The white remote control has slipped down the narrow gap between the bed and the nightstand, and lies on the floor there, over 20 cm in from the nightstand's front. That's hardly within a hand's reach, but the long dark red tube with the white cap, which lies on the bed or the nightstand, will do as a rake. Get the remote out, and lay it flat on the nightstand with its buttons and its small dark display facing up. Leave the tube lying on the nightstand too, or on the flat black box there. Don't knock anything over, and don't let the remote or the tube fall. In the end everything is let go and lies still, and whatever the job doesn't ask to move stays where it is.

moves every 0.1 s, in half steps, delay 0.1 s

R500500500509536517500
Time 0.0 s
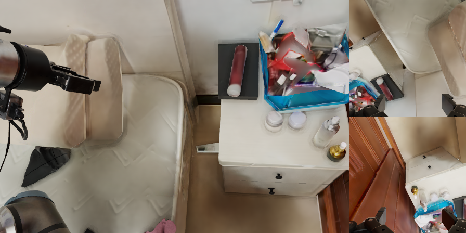C560 R557619258521589541413498549087 L426614335526587542414502551087

R500500500516574534500
R500500500525608550500
R500500500531630561500
R500500500534642567500
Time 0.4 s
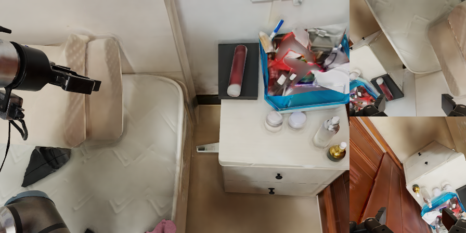C560 R557619258521589541433482572087 L426614335526587542414502551087

R500500500535648569500
R500500500535652571500
R500500500535652571500
R500500500535654571500
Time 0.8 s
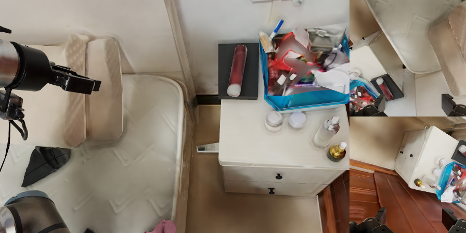C560 R557619258521589541494459591087 L426614335526587542414502551087

R500500500535654573500
R500500500537654573500
R500500500537656573500
R502498500537656573500
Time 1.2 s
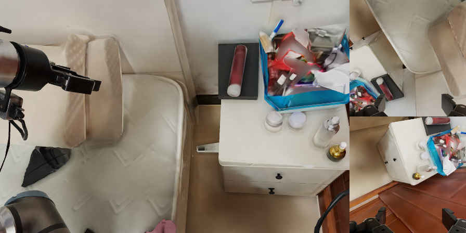C560 R557619258520589541559455567087 L426614335526587542414502551087

R502498500537658573500
R500500500528620556500
R500500500519584539500
R500500500512550524500
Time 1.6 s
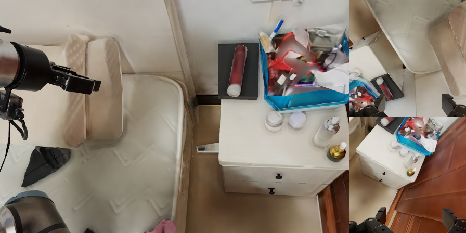C560 R557619258521589541592468522087 L426614335526587542414502551087

R500500500506526513500
R500500500503514508500
R500500500503506504500
hold
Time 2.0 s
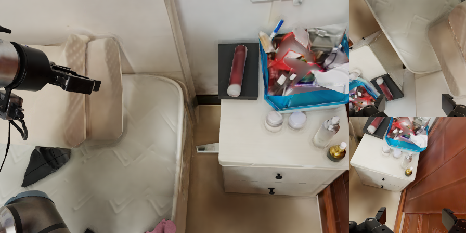C560 R557619258520589541597475506087 L426614335526587542414502551087

hold
hold
hold
hold
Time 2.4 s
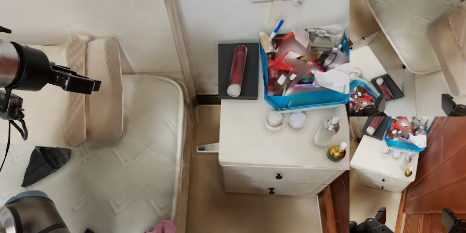C560 R557619258520589542597476505087 L426614335526587542414502551087

R503502504
R507506515500502500500
R516512534500504502500
R524522557503508504500
R531534584503510508500
R535546614506512509500
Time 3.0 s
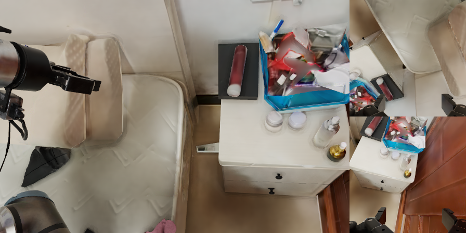C560 R559621262520588542597476503087 L426614335526587542414502551087

R530560643508516511500
R518574671510518512500
R499590699513520514500
R474604720515522518500
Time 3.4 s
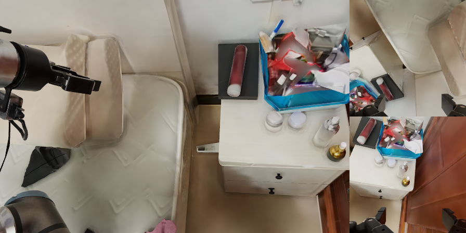C560 R563628280519588544598481495087 L426614335526587542414502551087

R445618735518522519500
R446596684515516516500
R420604689515516516500
R392612690515518518500
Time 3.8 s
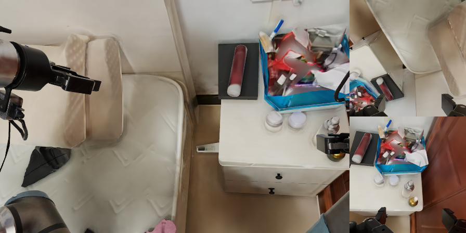C560 R559639303517586548598488487087 L426614335526587542414502551087

R359626700518518521500
R380604658513516518500
R357610654516516520500
R339614643516516522500
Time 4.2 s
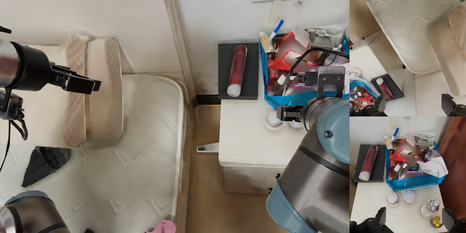C560 R543653327514584553598497479087 L426614335526587542414502551087

R317622638516516523500
R350596604513512518500
R346596591511510518500
R349590576511510518500
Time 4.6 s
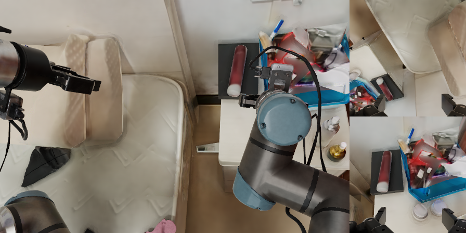C560 R524666342510581557596507473087 L426614335526587542414502551087

R351586565511508518500
R365578555509508517500
R393560539506506513500
R429540525503504508500
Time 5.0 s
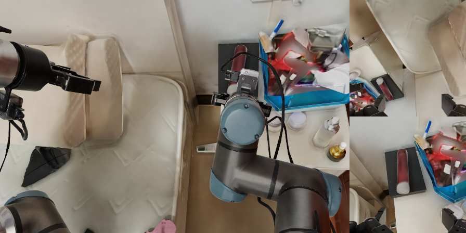C560 R508676349506579561594515470087 L426614335526587542414502551087

R458524514
R477514506
R489508504
R494506501
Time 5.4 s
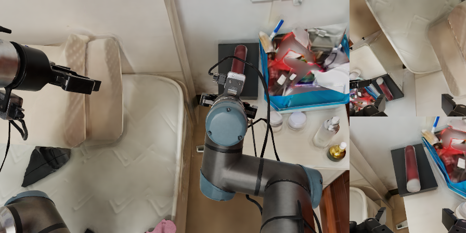C560 R503678351505579561594517470087 L426614335526587542414502551087

R496504501
hold
hold
hold
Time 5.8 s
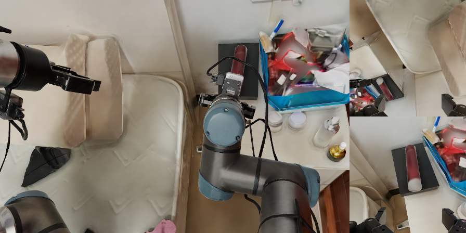C560 R502679351505579561594517470087 L426614335526587542414502551087

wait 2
R504502509502500500500
R509508537508502499500
R515520574517504495500
R520534614527504491500
R519550641534506488500
R517564651538506487500
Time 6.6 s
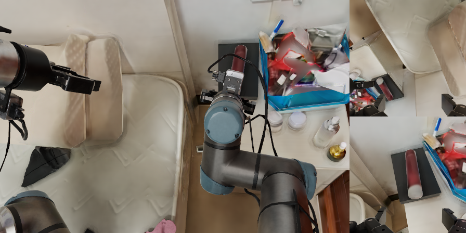C560 R504682360508574567594517470087 L426614335526587542414502551087

R512572644540508487500
R506570623537506489500
R502558593529506493500
R500540559519504495500
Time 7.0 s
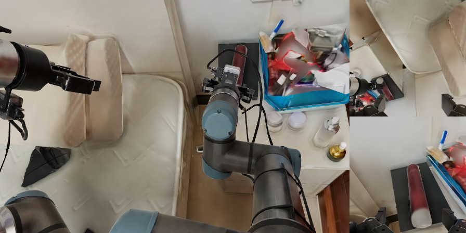C560 R505690377514562577594517470087 L426614335526587542414502551087

R500524535512502498500
R499512518506502499500
R500506510
R499502506
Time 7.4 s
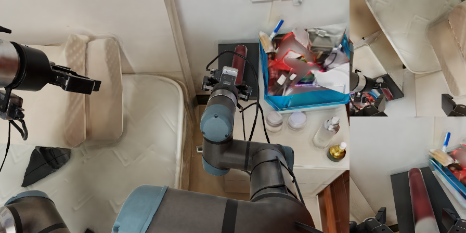C560 R506693381515559580594517469087 L426614335526587542414502551087

hold
hold
hold
hold
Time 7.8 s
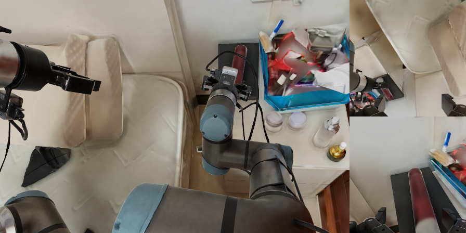C560 R505693382515558580593518469087 L426614335526587542414502551087

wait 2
R509502506
R519506513
R526510520500502500500
R533514525
R537516528500504500500
R537516528
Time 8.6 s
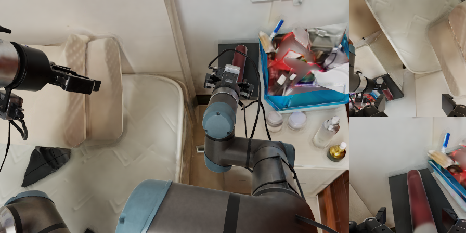C560 R508694384516558580593518469087 L426614335526587542414502551087

R540516529500504500500
R533514525
R523520524500504500483
R514526524500502500483
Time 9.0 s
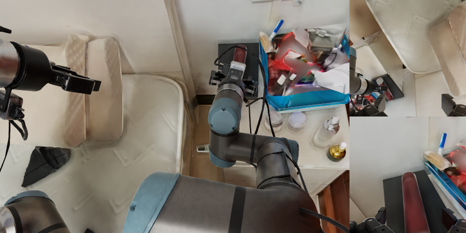C560 R512696387517558580593518467087 L426614335526587542414502551087

R509532525500502500483
R507538525
R503538528500500500495
R501540528
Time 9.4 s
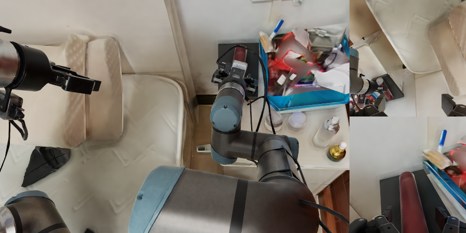C560 R513699390518558580593518466070 L426614335526587542414502551087

R501540528
R500536524
R501526518500500500460
R500518512500500500460
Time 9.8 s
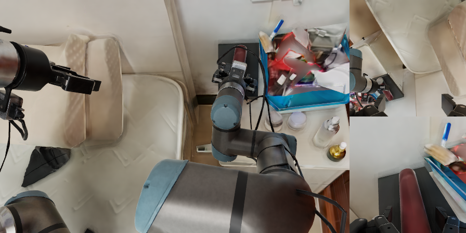C560 R514704394518558580593518467070 L426614335526587542414502551087

R501510506500500500460
R500506502
R500502500500500500460
R500502500500500500460
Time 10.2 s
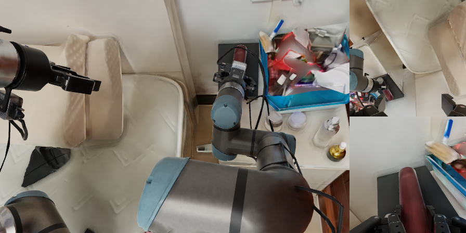C560 R514705394518558580593518467039 L426614335526587542414502551087

R500502500500500500465
R500502500500500500465
R500502500500500500466
hold
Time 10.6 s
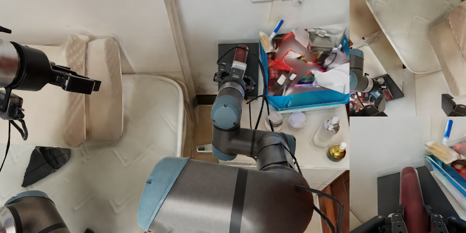C560 R514705394518558580593518467034 L426614335526587542414502551087

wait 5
R493460483497498496490
R488416470495496493490
R480378447487492482490
R476348431481486473490
R471338418476484466490
R478374433481486471490
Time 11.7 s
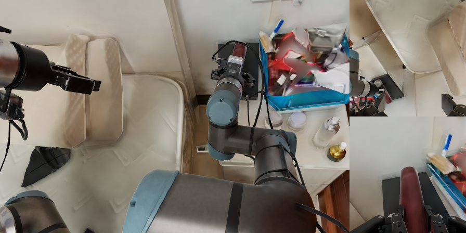C560 R511691388519561577595509469034 L426614335526587542414502551087

R477372429478484469490
R474368425478482467490
R473356417475480464490
R470344410473480460490
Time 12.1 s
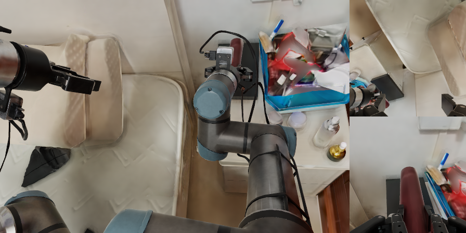C560 R508676380522565572597493476034 L426614335526587542414502551087

R475376429478484467490
R474374425478484467490
R482410446476466456490
R487436462471448440490
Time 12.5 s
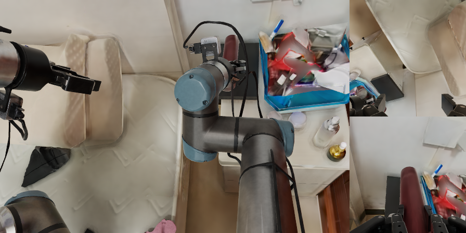C560 R505661371527569567596477485034 L426614335526587542414502551087

R494458477467430427490
R498474488465418419490
R499484494463412415490
R499488496462408413490
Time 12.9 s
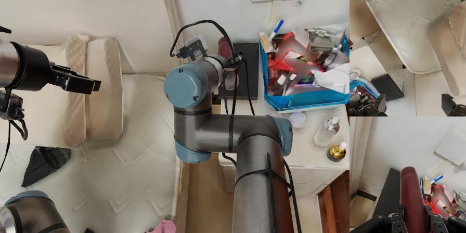C560 R505657368528570566585449517034 L426614335526587542414502551087

R500490498472430434490
R500490498482452455490
R500492500489472473490
R500492500496486487490
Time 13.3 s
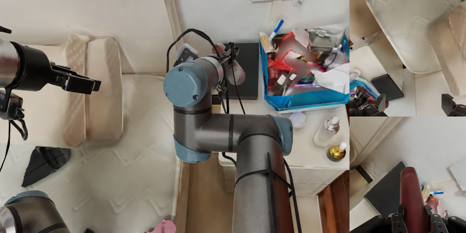C560 R504657368528570565562435543034 L426614335526587542414502551087

R500492500499494494490
R500492498
R500492498
R500494498
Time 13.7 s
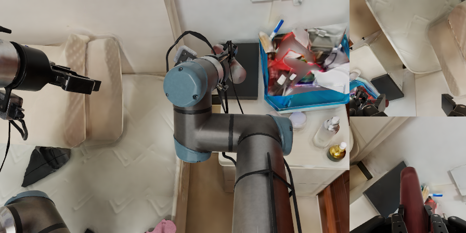C560 R504656368528570566557433547034 L426614335526587542414502551087

hold
hold
hold
hold
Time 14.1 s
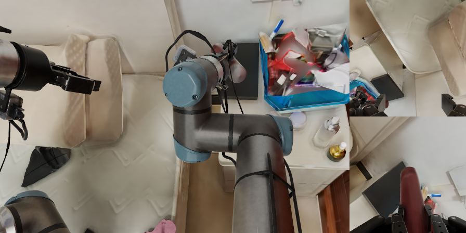C560 R504655368528570566557432547034 L426614335526587542414502551087

hold
hold
hold
R500502490497496496490
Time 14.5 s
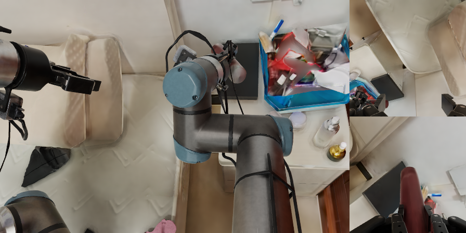C560 R504656368528570566558433546034 L426614335526587542414502551087

R501502459491490494490
R499504413479480485490
R497508358468468479490
R493520302459456473490
R484536253450446470490
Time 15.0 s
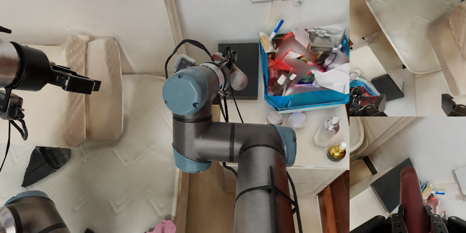C560 R504656357527574562549434557034 L426614335526587542414502551087

R486532295459454477490
R479548270455448478490
R470566253453444478490
R475556301463454484490
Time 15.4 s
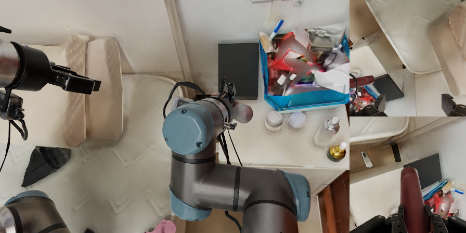C560 R502660332524581554530441575034 L426614335526587542414502551087

R467572282461450485490
R463584281461448487490
R458594278461446487490
R458592296466448490490
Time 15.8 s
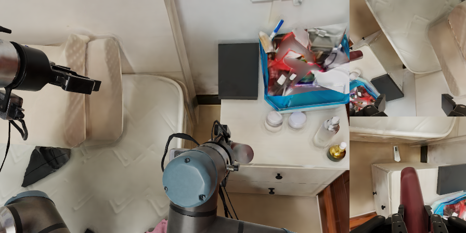C560 R499668306519588544509454588034 L426614335526587542414502551087

R465576340472458493490
R475554393481472495490
R485534438489484498490
R492518469494492499490
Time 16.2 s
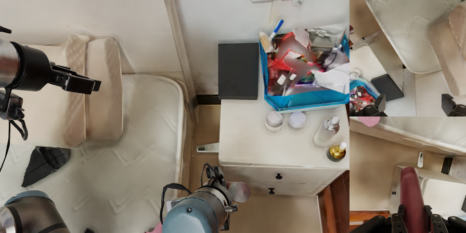C560 R494678285515592536490465593034 L426614335526587542414502551087

R497510484
R499504492
R499502496
hold
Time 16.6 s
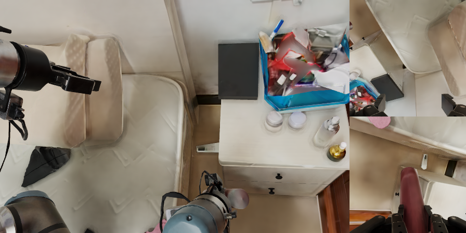C560 R493679283515593535489467594034 L426614335526587542414502551087

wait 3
R501502504
R502512514500494498490
R503526526499488496490
R503546540497478494490
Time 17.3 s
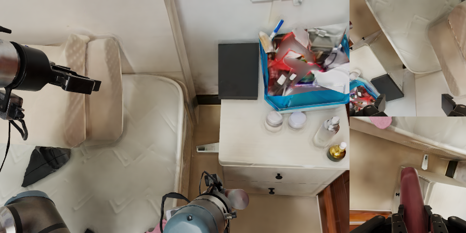C560 R494680283515593535488467594034 L426614335526587542414502551087

R504568554494468491490
R503592564492460489490
R501614573491452485490
R499636575491444483490
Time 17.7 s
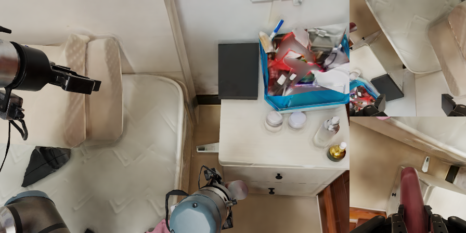C560 R494688290514593534474470592034 L426614335526587542414502551087

R495658574491438483490
R492676567489434482490
R487692555488430480490
R481706542488426480490
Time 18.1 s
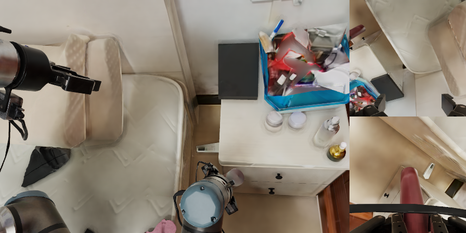C560 R494707299512593534449477583034 L426614335526587542414502551087

R476714525488424480490
R470718505490422479490
R467718486490422479490
R464712468490424479490
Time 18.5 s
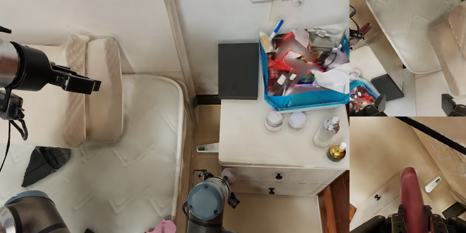C560 R491733302509594533424485563034 L426614335526587542414502551087

R463702452491426481490
R461688440491430481490
R461670430493434483490
R462650425493440485490
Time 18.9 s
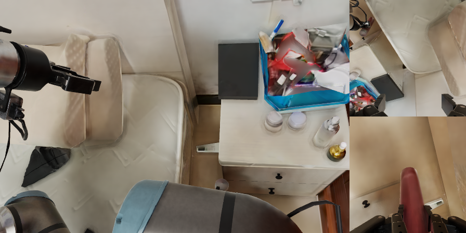C560 R487754298507595531409493541034 L426614335526587542414502551087

R467628427496446487490
R469606430496454489490
R475584441496464491490
R482560455497474494490
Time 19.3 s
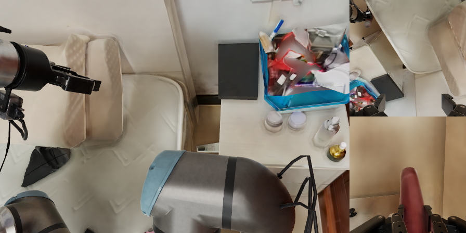C560 R483771288505595531401500517034 L426614335526587542414502551087

R488538470497484496490
R493522481500490498490
R496512489
R497506494
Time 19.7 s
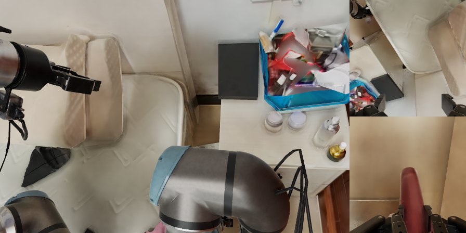C560 R482776285505595530401502511034 L426614335526587542414502551087

R497502496
hold
hold
hold
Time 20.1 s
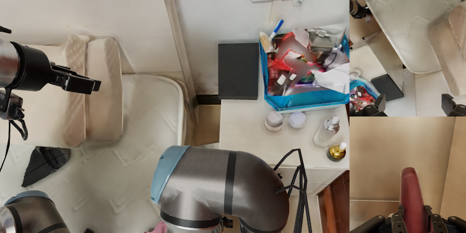C560 R482776285505595531400502510034 L426614335526587542414502551087

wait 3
R500506512502500500490
R502518544512500498490
R500538589526498497490
R498558636542496495490
R490574670558494494490
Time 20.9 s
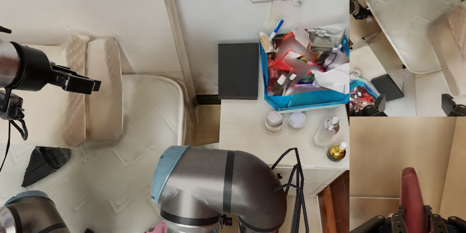C560 R481778289505594535400502509034 L426614335526587542414502551087

R480586684570492494490
R469590680578490494490
R459590658582490493490
R453582622581490496490
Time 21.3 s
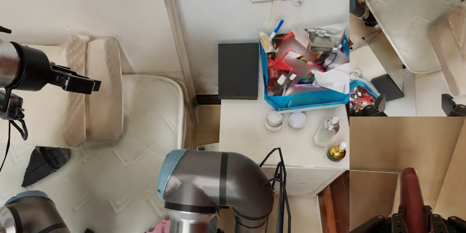C560 R480788311506581558400503507034 L426614335526587542414502551087

R450572586575490497490
R455556553565492499490
R462540527549494499490
R476526512533496500490
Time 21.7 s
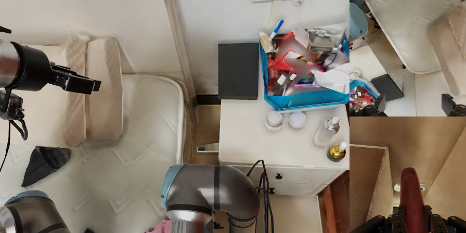C560 R473798324504557582400503503034 L426614335526587542414502551087

R485514505518498501490
R492506501510498500490
R496502503
hold
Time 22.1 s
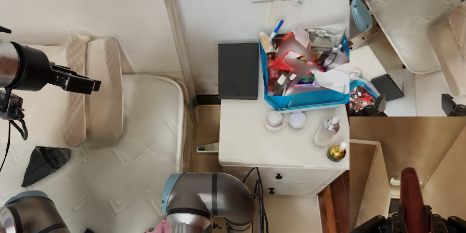C560 R472799324503550587400502502034 L426614335526587542414502551087

hold
hold
hold
hold
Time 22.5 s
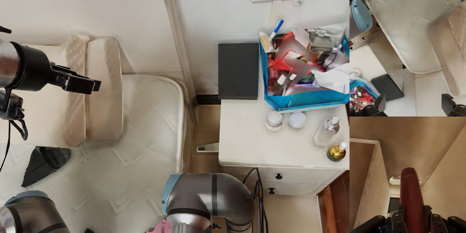C560 R472799324503549587400502502034 L426614335526587542414502551087

hold
R502506514
R505518552
R509534606500504500490
R514542668
R519540722500506500490
R520526759500506502490
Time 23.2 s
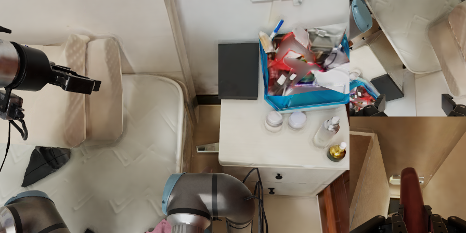C560 R473804338504550587400502503034 L426614335526587542414502551087

R515512711
R513494709
R511482687500504502490
R508478657
